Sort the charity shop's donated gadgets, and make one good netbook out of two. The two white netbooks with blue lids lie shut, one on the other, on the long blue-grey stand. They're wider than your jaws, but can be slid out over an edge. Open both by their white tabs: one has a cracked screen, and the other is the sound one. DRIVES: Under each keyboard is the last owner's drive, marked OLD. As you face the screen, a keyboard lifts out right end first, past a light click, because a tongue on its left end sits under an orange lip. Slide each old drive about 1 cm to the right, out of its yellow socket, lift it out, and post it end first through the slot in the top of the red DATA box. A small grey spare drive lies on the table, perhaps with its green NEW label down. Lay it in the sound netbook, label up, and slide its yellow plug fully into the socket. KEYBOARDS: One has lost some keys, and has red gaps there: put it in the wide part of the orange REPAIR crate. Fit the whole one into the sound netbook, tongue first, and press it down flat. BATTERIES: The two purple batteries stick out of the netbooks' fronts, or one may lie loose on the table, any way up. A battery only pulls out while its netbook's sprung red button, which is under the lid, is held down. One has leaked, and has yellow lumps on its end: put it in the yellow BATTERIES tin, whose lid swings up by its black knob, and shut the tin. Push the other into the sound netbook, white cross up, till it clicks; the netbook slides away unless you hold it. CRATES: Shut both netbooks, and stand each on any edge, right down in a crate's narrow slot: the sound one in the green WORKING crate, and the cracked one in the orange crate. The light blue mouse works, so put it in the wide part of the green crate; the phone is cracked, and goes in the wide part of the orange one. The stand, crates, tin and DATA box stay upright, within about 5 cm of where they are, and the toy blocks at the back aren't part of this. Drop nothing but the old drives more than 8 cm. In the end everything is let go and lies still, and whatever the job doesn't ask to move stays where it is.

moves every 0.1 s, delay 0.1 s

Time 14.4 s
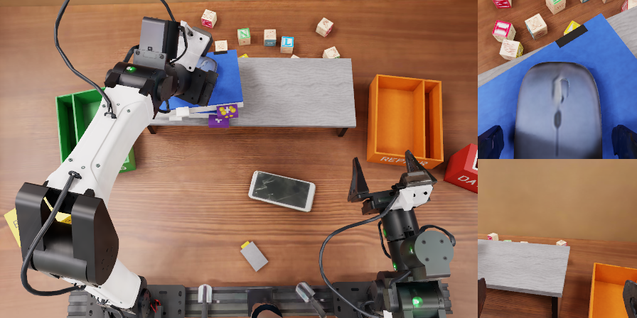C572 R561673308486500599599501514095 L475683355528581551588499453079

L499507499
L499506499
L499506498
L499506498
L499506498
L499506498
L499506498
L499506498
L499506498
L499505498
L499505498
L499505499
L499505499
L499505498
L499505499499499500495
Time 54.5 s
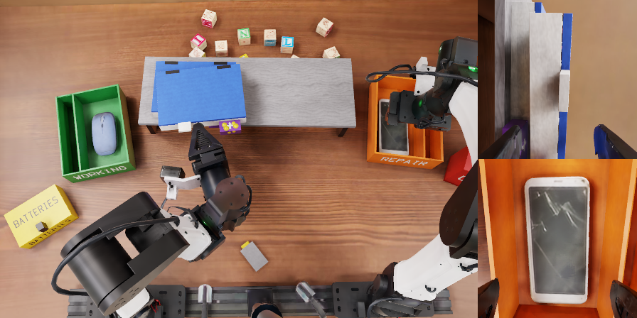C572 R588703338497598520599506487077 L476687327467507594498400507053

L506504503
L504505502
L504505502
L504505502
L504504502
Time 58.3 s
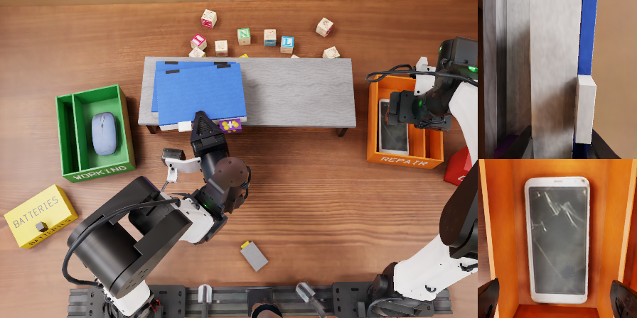C572 R588703338497598520599506487077 L476689336469511594498401511033

L500483498505501498490
L500476498507501497490
L499468497510501496490
L497463496511500496490
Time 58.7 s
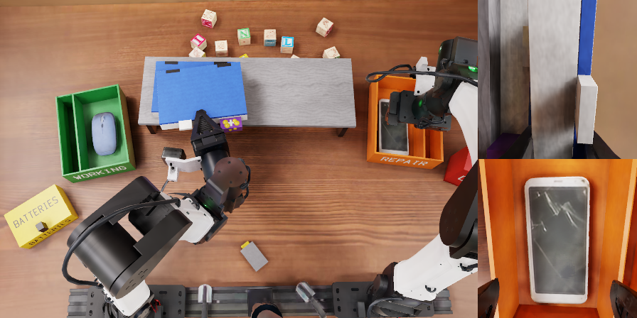C572 R588703338497598520599506487077 L477688336470509595497400509032

L496460496511499496490
L496467496509499497490
L495475496507498498490
L495482496505498498490
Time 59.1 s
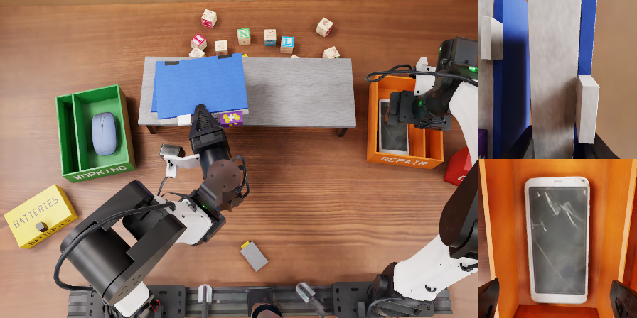C572 R588703338497598520599506487077 L477681336472503596495400502032

L495484496504498498490
L495484496504498498490
L495484496504498497490
L496486496504498497490
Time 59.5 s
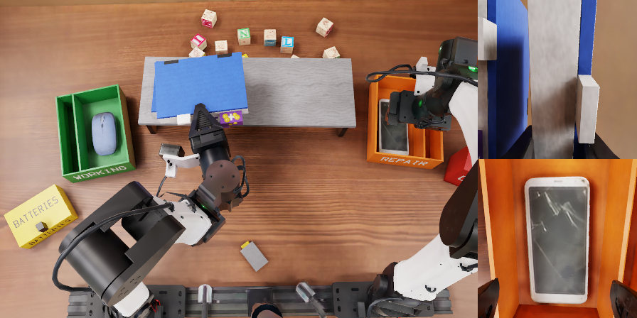C572 R588703338497598520599506487077 L477680336472502596495400501031

L497491497503499498490
L498497498
L498500499
hold
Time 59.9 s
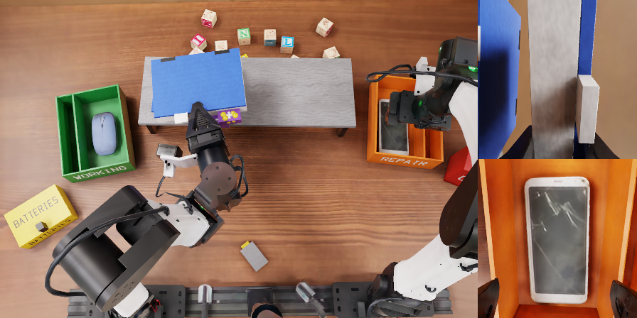C572 R588703338497598520599506487077 L476677335471500596493400498031

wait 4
L516499499499502501490
L531498499498505503490
L530497500499505502490
L537493503500506502490
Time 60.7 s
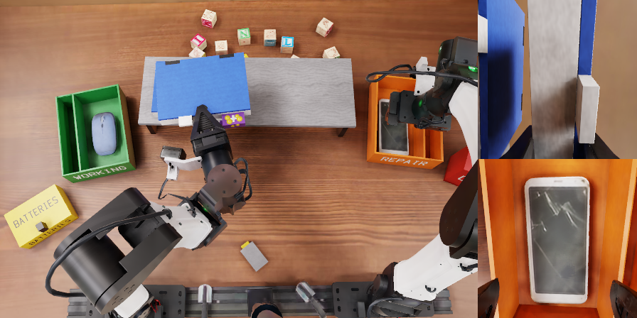C572 R588703338497598520599506487077 L480678334473501596495400500031

L541495503499507503490
L536498503498506503490
L538504503498506504490
L542508504497506505490
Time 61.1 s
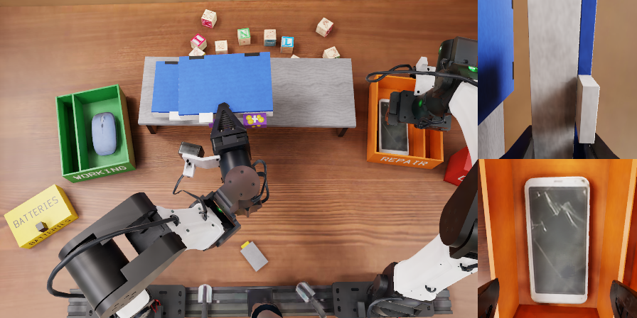C572 R588703338497598520599506487077 L490674333480500598496400499031

L537508504497505505490
L539511503498503503490
L541514503
L536515502
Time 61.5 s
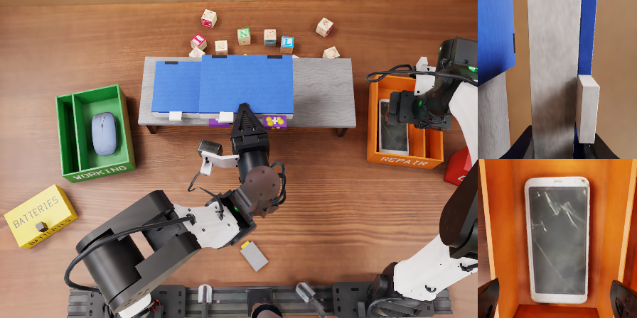C572 R588703338497598520599506487077 L501676333484501599499400501031

L535517501
L535517502
L531516502
L529519500
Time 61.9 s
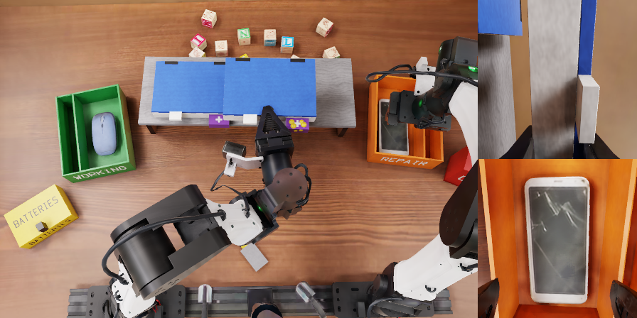C572 R588703338497598520599506487077 L512679333485501599499400501031

L525520501
L525521502
L520522501500499501490
L515521501501499500490
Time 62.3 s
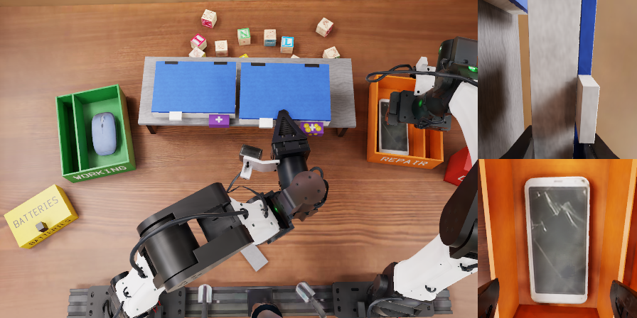C572 R588703338497598520599506487077 L519683333485501599500400501031

L511521501501499500490
L509518501
L508516501
L508515502
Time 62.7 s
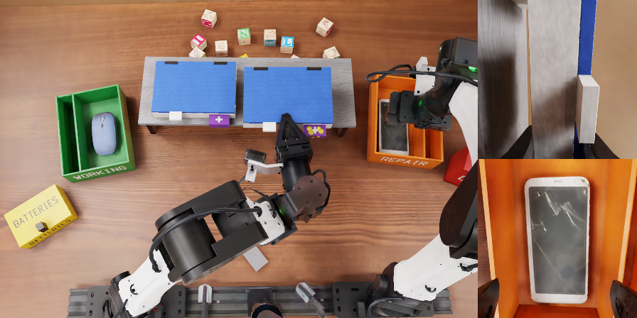C572 R588703338497598520599506487077 L520687333484500599498400499031

L508516502500501501490
L508519502
L508519502500501502490
L508516502
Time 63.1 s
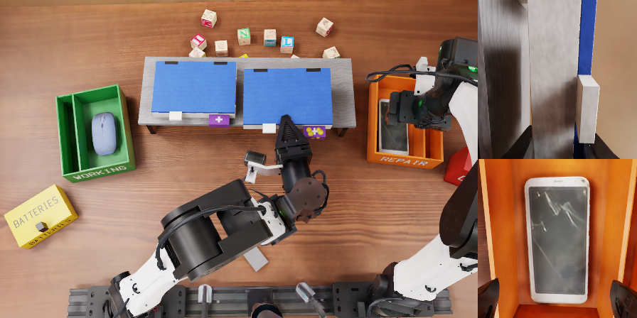C572 R588703338497598520599506487077 L520689333484499599496400498031

L508513502
L508510502
L508509502
L507510502
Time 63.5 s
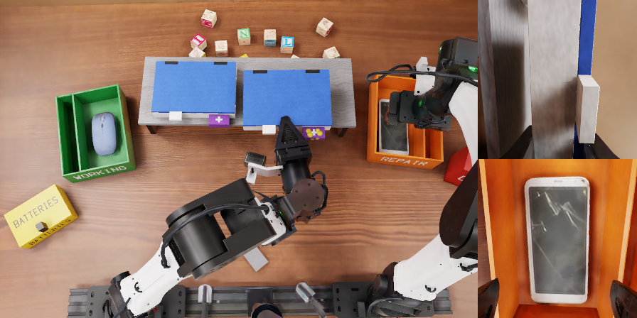C572 R588703338497598520599506487077 L520690333483499599497400498031

L507510501
L506509501
L504505500
L503501500
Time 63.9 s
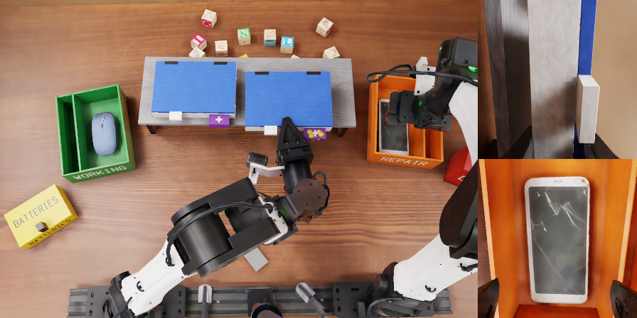C572 R588703338497598520599506487077 L521692333483499599498400499031

L502500500
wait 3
L501504500
L501507500499501501490
L501507500
L500507499498501501490
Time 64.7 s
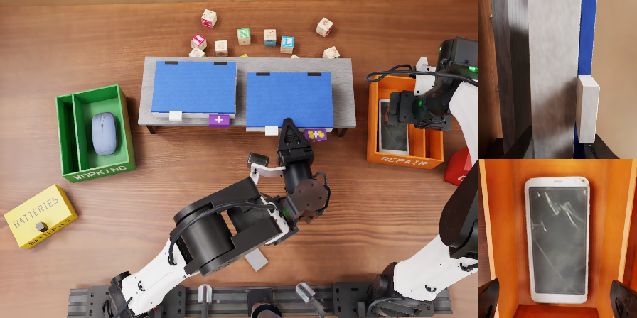C572 R588703338497598520599506487077 L521693333484499599499400499031

L500509499
L500508499
L499509499498500500490
L499510499
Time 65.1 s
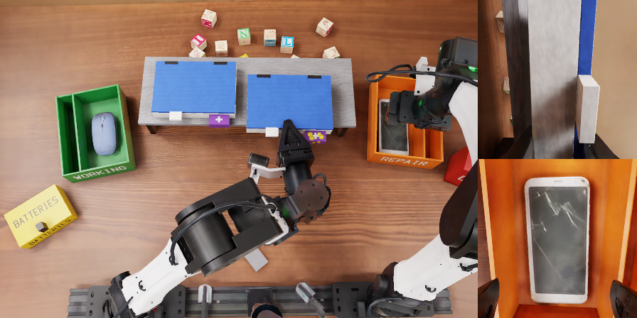C572 R588703338497598520599506487077 L522695333484501599501400501031

L499509499
L499509499499500499490
L498510499498500500490
L498511499
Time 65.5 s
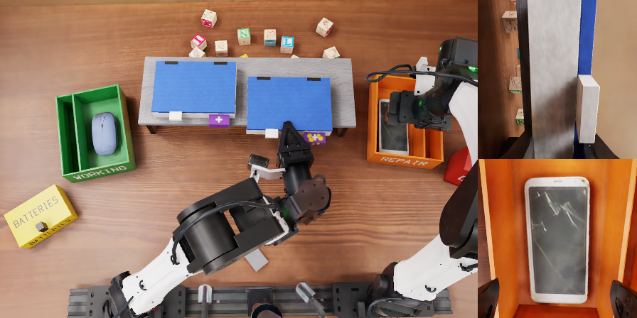C572 R588703338497598520599506487077 L522697333484502599501400502031

L498513499497500503490
L500500500500500500490
hold
hold
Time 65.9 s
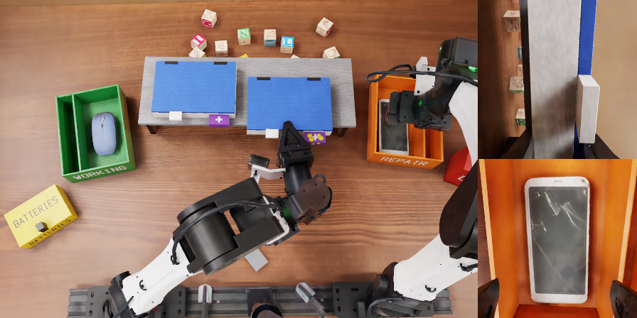C572 R588703338497598520599506487077 L522697333484502599500400502031

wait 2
L499501500500500500524
L499501500500500500524
L499502500499500501520
L498504499
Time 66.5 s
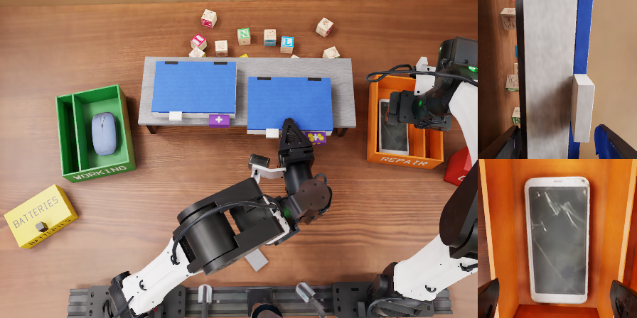C572 R588703338497598520599506487077 L522697333484501599498400501054

L498504499
L498502499
L500502491
L501501483
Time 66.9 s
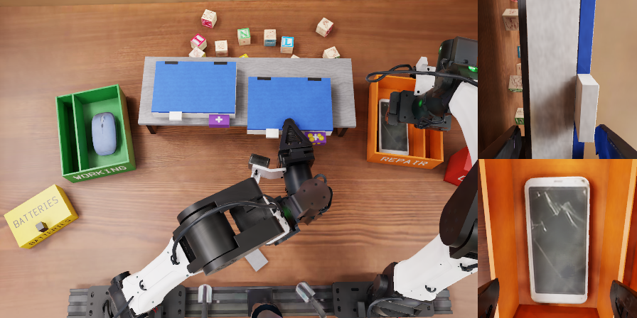C572 R588703338497598520599506487077 L522697333484502599500400502054

L501501476
L499500474
L496497475501496499500
L494495475501496498500
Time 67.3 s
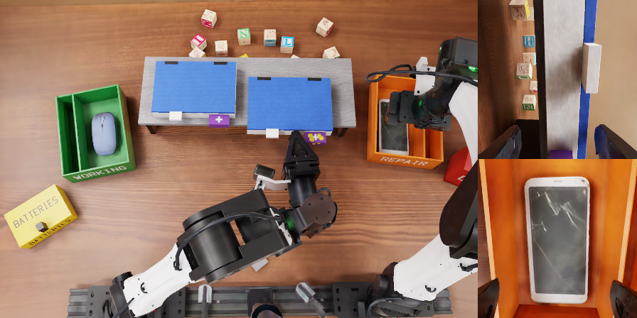C572 R588703338497598520599506487077 L526699326488502599501400503054

L491473483500495499500
L488450491500494500500
L487426498502494495500
L487421499502494494500
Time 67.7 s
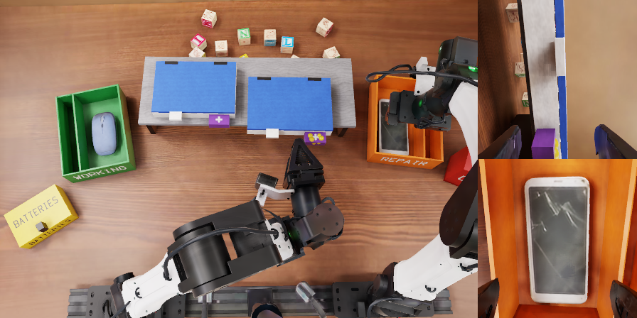C572 R588703338497598520599506487077 L526691321487503599505400504054

L487427499501495496500
L489427500502495494500
L486425501503495492465
L480425502502494493465
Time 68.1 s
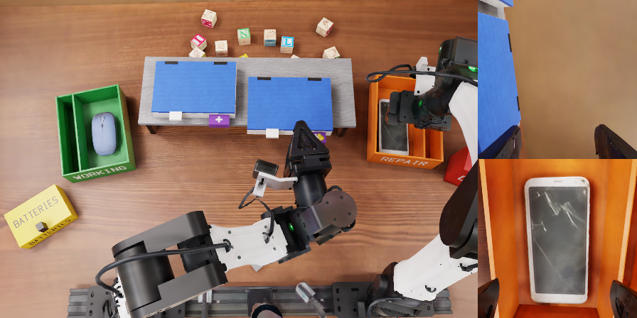C572 R588703338497598520599506487077 L524669321485504599506400505045

L468444503501492494484
L458461504501490491500
L451476506501489492500
L449484507502489492500
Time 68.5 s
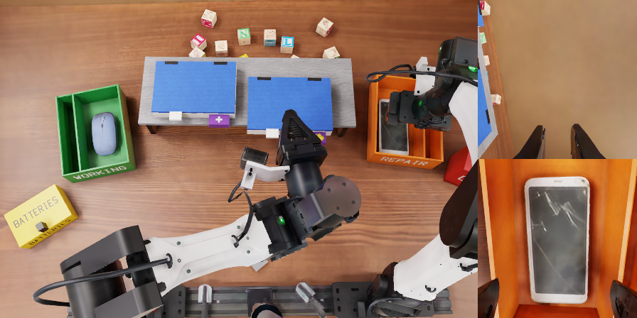C572 R588703338497598520599506487077 L516654321482506598506400507020

L447491505502491493500
L445499504500492497500
L462502503500495499500
L466509503500496499500
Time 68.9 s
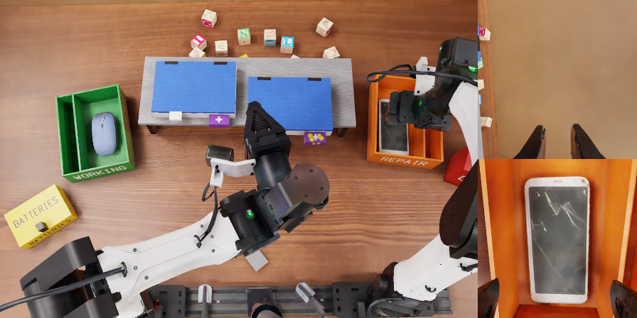C572 R588703338497598520599506487077 L501650323474506596499400506020

L465518504499497500500
L459523504498496501500
L463527504499496500500
L469532503499497500500
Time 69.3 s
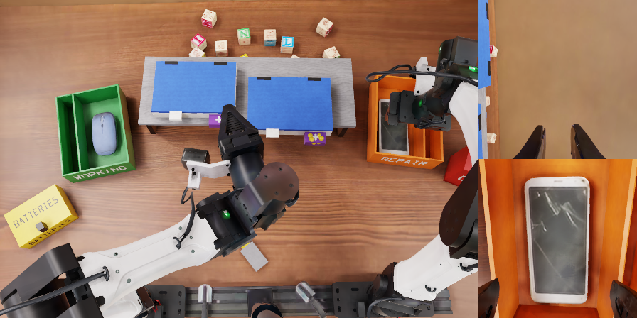C572 R588703338497598520599506487077 L491656324470507595498400507020

L471539502498497502500
L480527502498498502500
L481529502497498503500
L480535503498497502500
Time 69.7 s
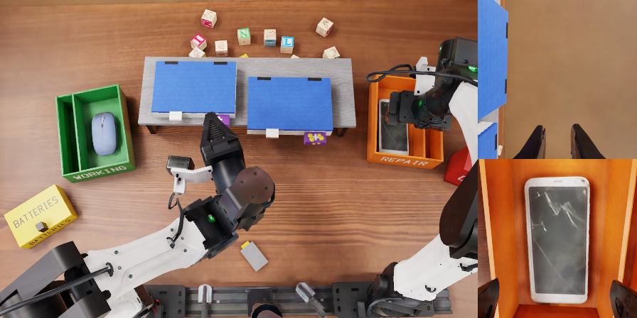C572 R588703338497598520599506487077 L483664324469507595495400506020

L475546503497497504500
L481536502496497505500
L481535501495498506500
L479535502497497503500
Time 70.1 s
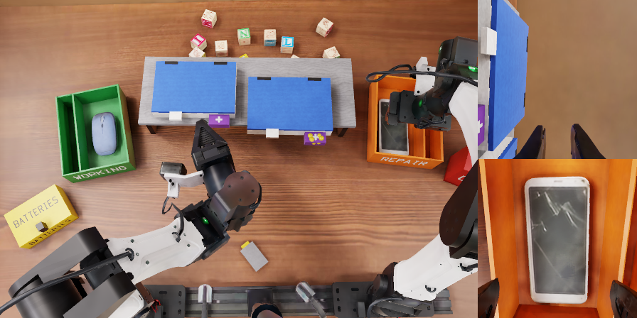C572 R588703338497598520599506487077 L478674325467508594494400506020

L475544501496497504500
L480535500496498505500
L482530502496498505500
L482525504497498504500
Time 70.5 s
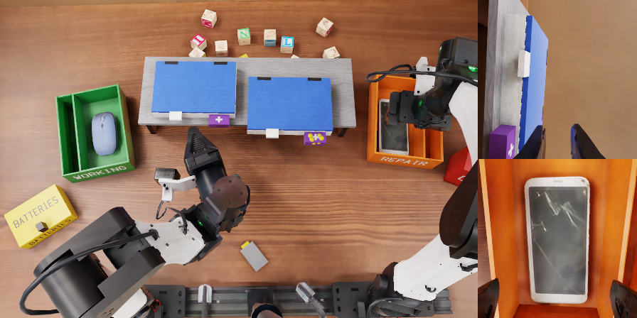C572 R588703338497598520599506487077 L473684325465508593494400507020

L481528504496498505500
L483525503496498505500
L486520502496499504500
L488514503496499504500
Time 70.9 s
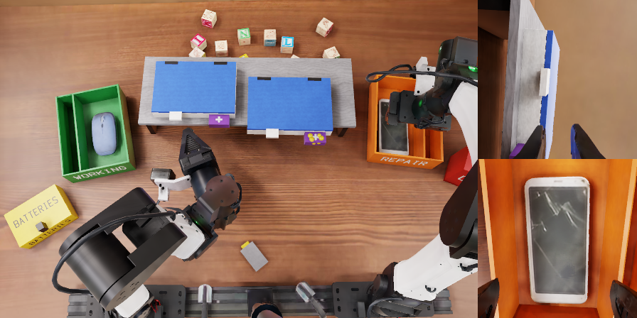C572 R588703338497598520599506487077 L469690327463509593494400507020

L489510505497499503500
L490508506498499503500
L490508507498499503500
L491507508498499503500
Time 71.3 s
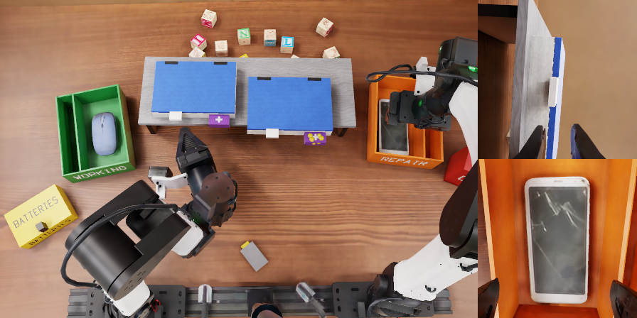C572 R588703338497598520599506487077 L467692329463510593494400508020

L491506508498499503500
L494504506498499502500
L496502505
L496502504
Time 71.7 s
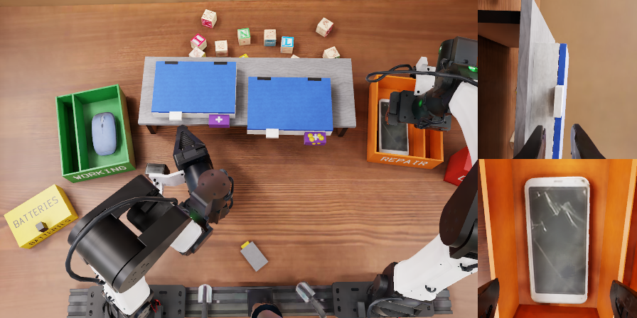C572 R588703338497598520599506487077 L466693330463511592496401510020

L496501503
L495501503
L495501502
L496501502
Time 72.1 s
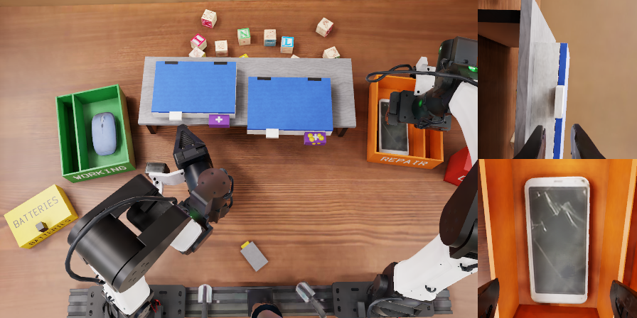C572 R588703338497598520599506487077 L466693331463511592496401510020

L498501501
hold
hold
hold
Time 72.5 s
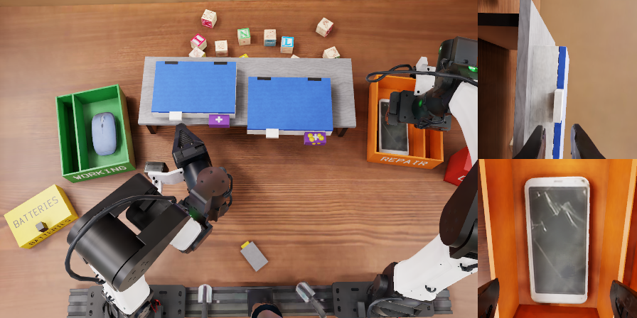C572 R588703338497598520599506487077 L465693331463511592496401510020

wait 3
L498501504501499501500
L496501509501498501500
L495501511501497501500
L496499511
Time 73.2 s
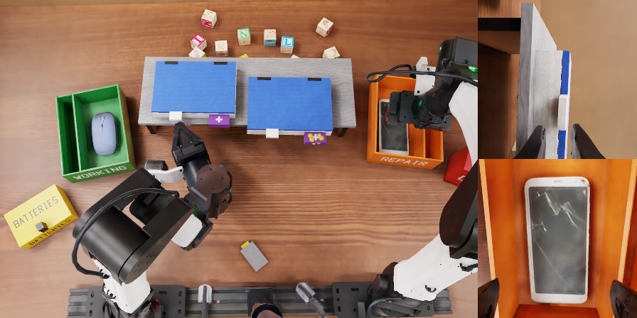C572 R588703338497598520599506487077 L464694333460511591497401510020

L498499509502499500500
L498499508
L498500508502499500500
L498499508
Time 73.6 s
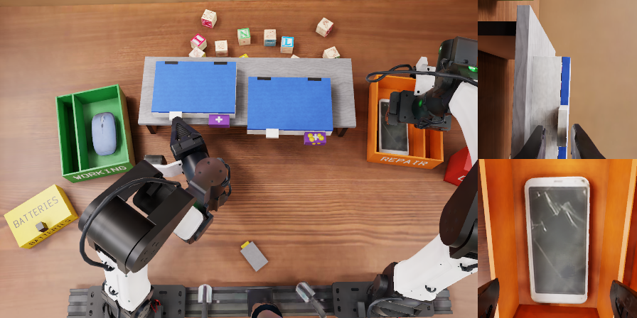C572 R588703338497598520599506487077 L463695336458509590498400509020

L499499506
L500498503
L501498502
L502498501
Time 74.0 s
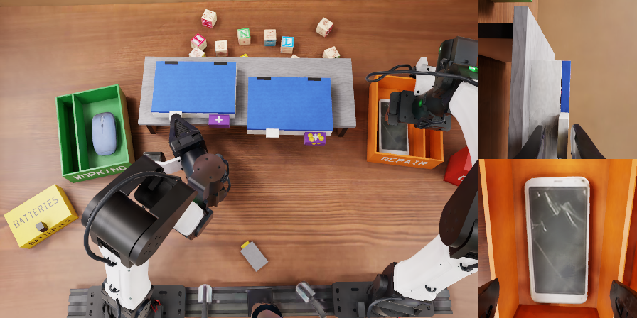C572 R588703338497598520599506487077 L462695338457509590498400509020

L501498501
L501498501
hold
hold
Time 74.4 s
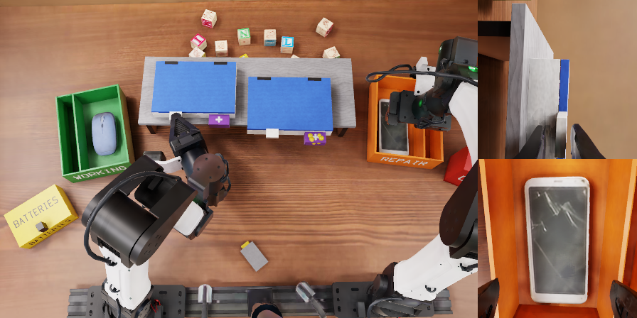C572 R588703338497598520599506487077 L462694338458508590498400508020

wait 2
L501499492
L503499486501500500500
L503499482
L502501483
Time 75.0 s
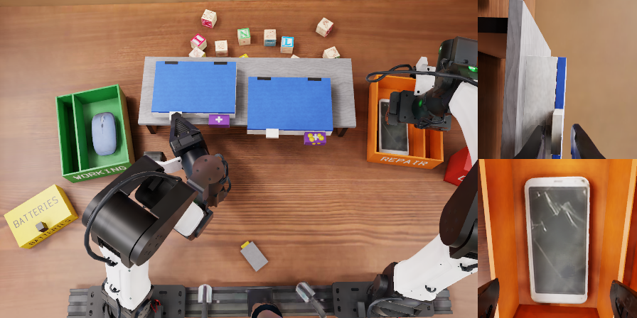C572 R588703338497598520599506487077 L463694337459507591496400506020

L499501484500500501500
L499499484
L499501483
L500501483
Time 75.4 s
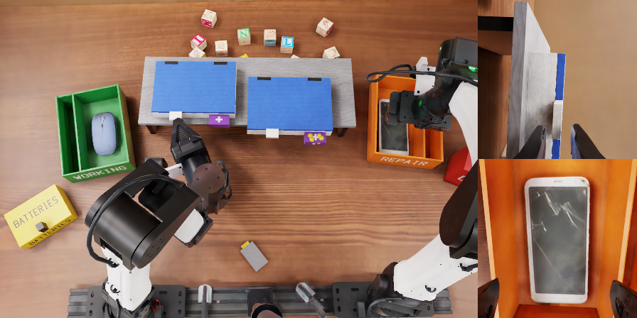C572 R588703338497598520599506487077 L464694334460506591496400505020

L499499484
L499498484
L498496487
L498495489
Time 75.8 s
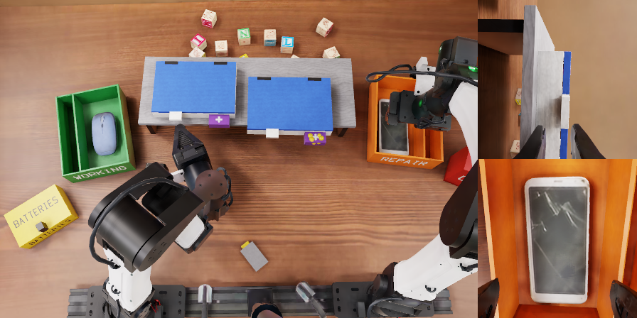C572 R588703338497598520599506487077 L464695331460507592498400507020

L497494491
L497494492
L498494493
L498494493
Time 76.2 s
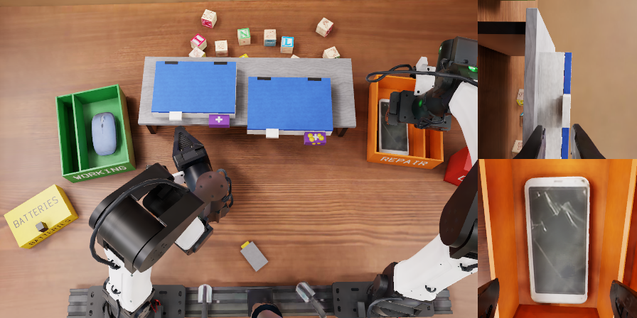C572 R588703338497598520599506487077 L464695330460507591498400507020

L498496495
L498498496
L499499498
hold
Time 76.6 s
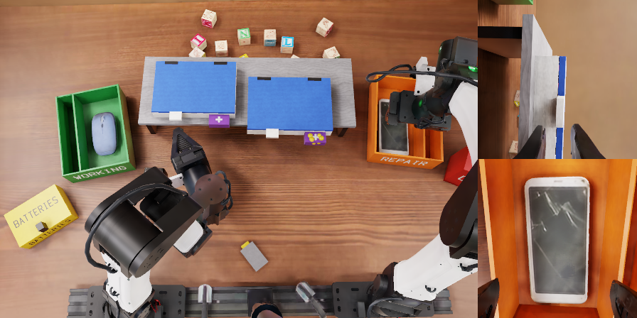C572 R588703338497598520599506487077 L464694329459507591498400506020

hold
hold
hold
L499501503499501500500
L497501505498502500500
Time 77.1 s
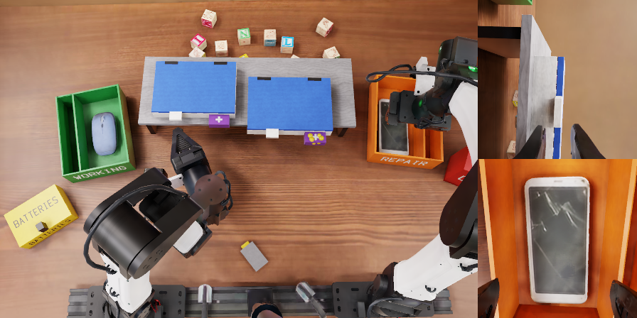C572 R588703338497598520599506487077 L464693329459506591497400506020

L496500507
L496500509498502499500
L495501510497503500500
L496500511498503498500
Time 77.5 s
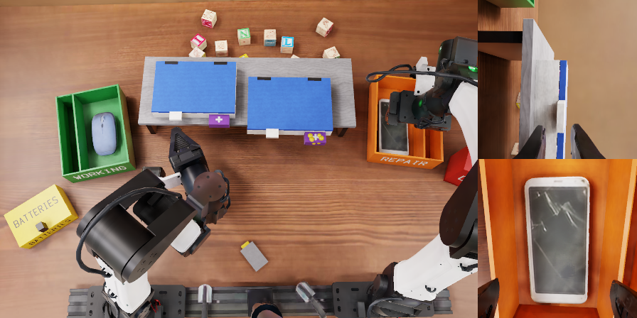C572 R588703338497598520599506487077 L462694330459509591498400509020

L498499509499503498500
L500499507500503498500
L501499506
L500499505
